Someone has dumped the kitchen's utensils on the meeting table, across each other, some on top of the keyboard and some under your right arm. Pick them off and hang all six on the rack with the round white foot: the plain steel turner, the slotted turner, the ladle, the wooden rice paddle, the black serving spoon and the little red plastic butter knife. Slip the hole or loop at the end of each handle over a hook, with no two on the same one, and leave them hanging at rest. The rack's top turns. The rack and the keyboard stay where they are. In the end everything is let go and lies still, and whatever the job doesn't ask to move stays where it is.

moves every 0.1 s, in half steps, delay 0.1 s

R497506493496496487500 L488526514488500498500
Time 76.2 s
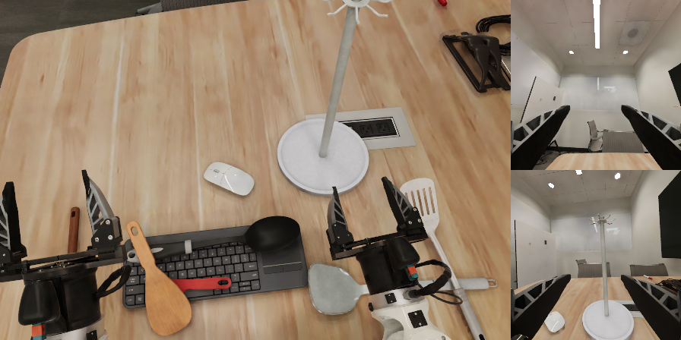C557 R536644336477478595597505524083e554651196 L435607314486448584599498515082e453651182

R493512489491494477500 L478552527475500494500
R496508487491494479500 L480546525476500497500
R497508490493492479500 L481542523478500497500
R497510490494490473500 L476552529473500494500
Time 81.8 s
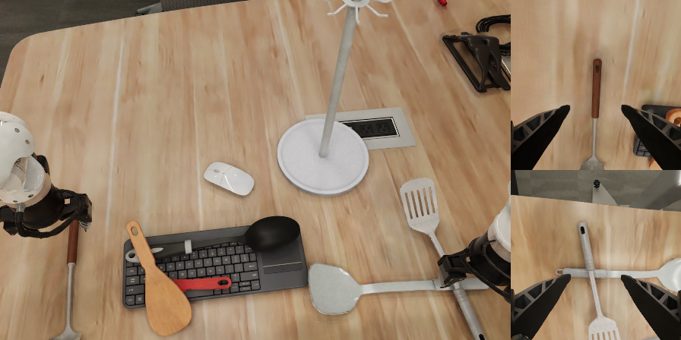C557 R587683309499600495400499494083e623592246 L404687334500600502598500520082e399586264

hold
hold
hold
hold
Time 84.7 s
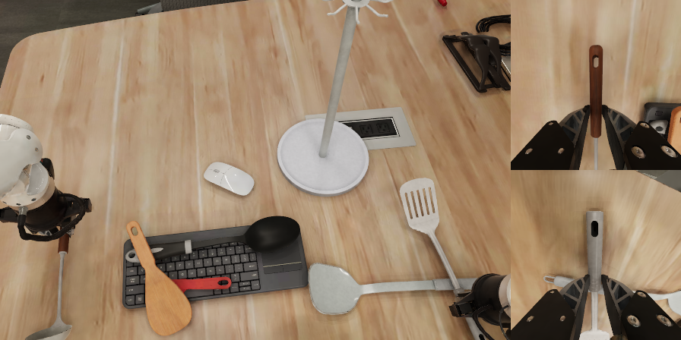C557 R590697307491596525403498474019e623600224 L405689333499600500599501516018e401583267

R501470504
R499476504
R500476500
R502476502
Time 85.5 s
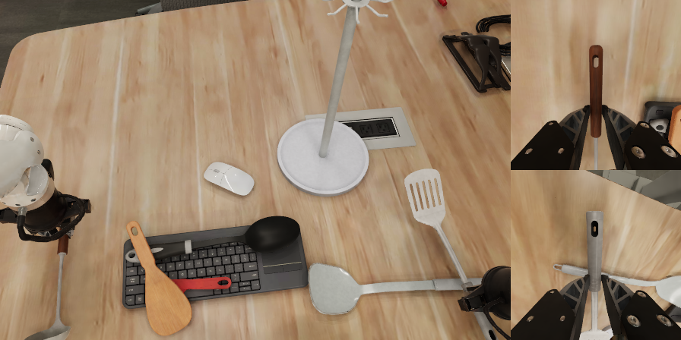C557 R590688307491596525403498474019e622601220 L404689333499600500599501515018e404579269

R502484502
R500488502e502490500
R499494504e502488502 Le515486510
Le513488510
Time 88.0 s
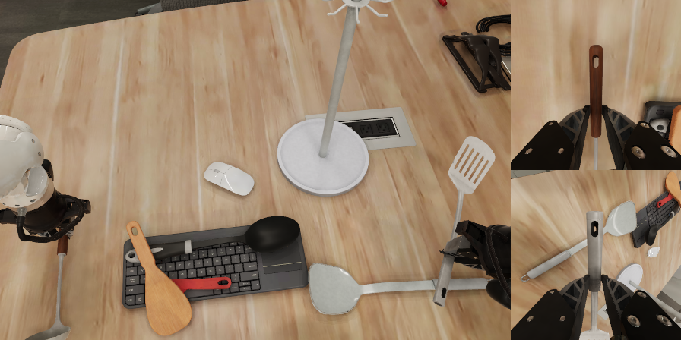C557 R576669318464587532420453538019e623600222 L404689332499600500599501515018e406577270

R482466528493530523490e501508510
R482466528493530523490e501508510
R478466527493528523490
R480466527491528523490
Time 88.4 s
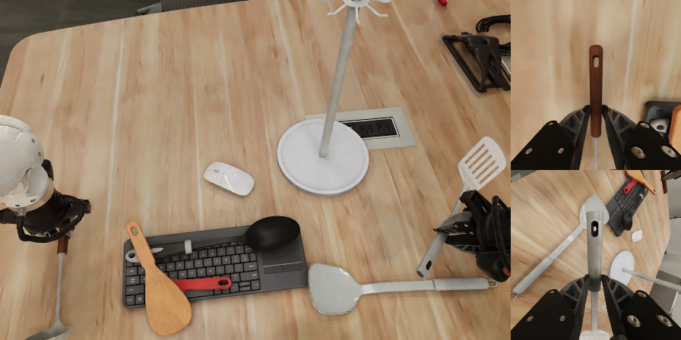C557 R572662324456582536441443558019e623601225 L404689333499600500599501515018e406577270

R482462530491528523490
R484462530491528523490
R482462530491528523490
R481462532491526523490
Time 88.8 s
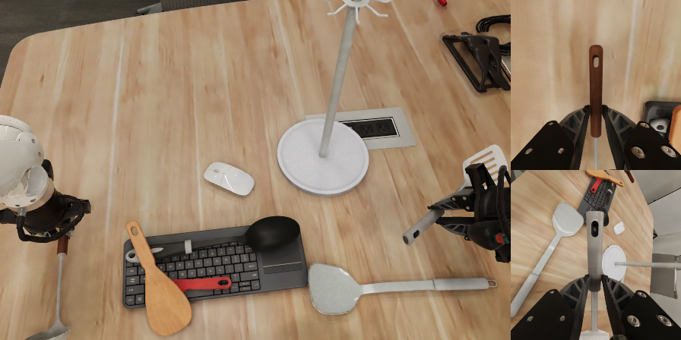C557 R568655330450577540466441573019e623600229 L404689333499600500599501515018e406577270

R481460532491526523490
R483460532491528523490
R483458532491528523490
R483458534490526525490
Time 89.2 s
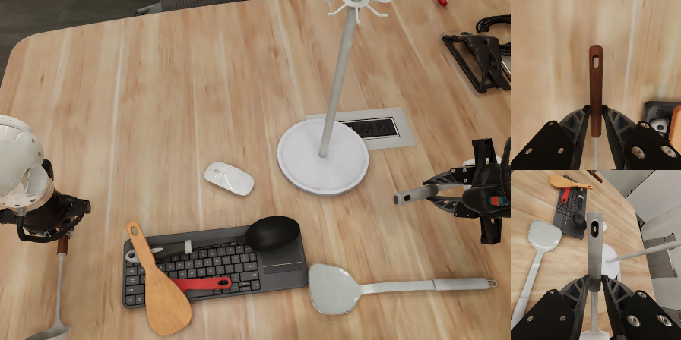C557 R564647336446571544493444582019e624599232 L404689333499600500599501516018e406577270

R483458534490526525490
R485458534488526525490
R483458532488526525490
R483458534490526525490
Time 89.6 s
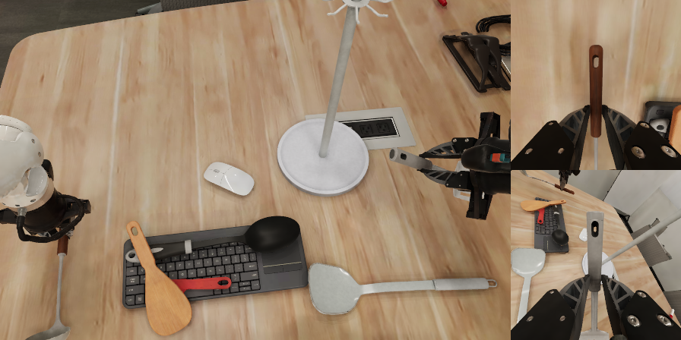C557 R560638342442565549520453586019e624597236 L404689333499600500599501516018e406577270

R483458532490524525490
R485456532488524525490
R483454534488526527490
R483454534490526527490
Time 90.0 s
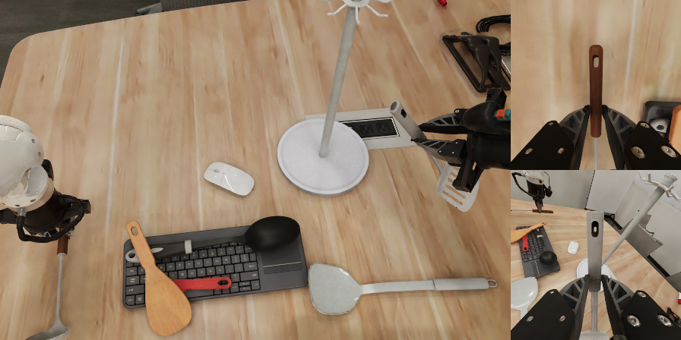C557 R557630348440559554542465584019e624595240 L404689333499600500599501516018e406577270

R485454532490524527490
R485452532490524527490
R485452534490524527490
R481454534492520525490
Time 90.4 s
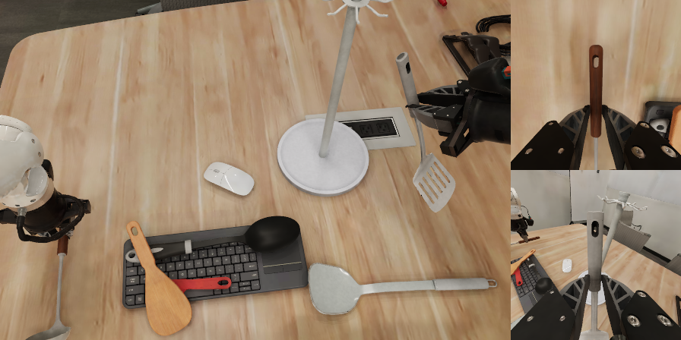C557 R553619356440550562565486575019e623592244 L404689333499600500599501516018e406577270

R481458534493520523490
R484476526496512514490
R489492519
R492500515500502502490
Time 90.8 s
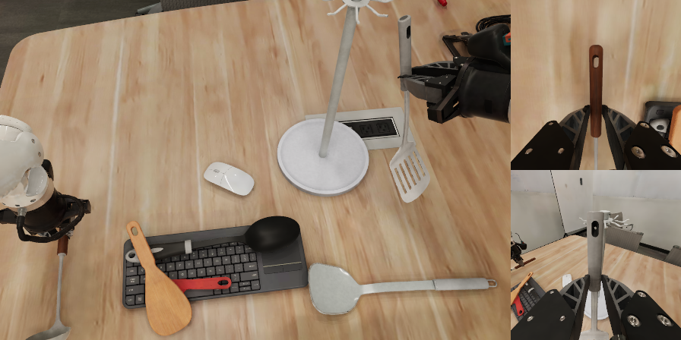C557 R550612362440545567574498568019e622588249 L404689333499600500599501516018e406577270

R492502511497504504490
R492502511
R492502513
R494502511500502502490
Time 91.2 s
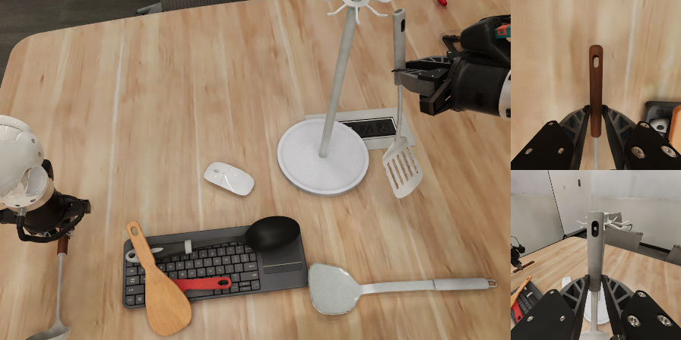C557 R548612364440544567575500566019e622586251 L404689333499600500599501516018e406577270

R497502506
hold
hold
hold
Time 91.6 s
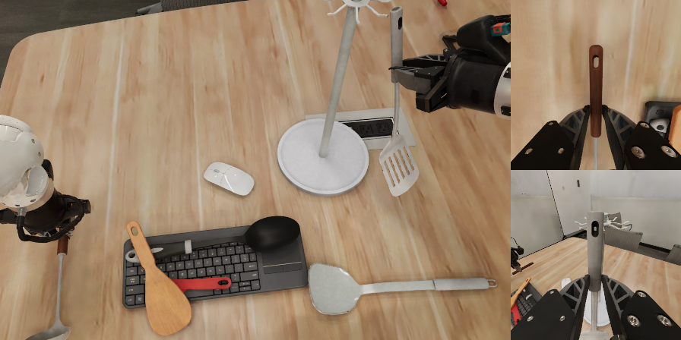C557 R547612365441544567575501566019e621586253 L404689333499600500599501516018e406577270

R503504508
R506506517
R509508520500502498490
R509510520
R502508516
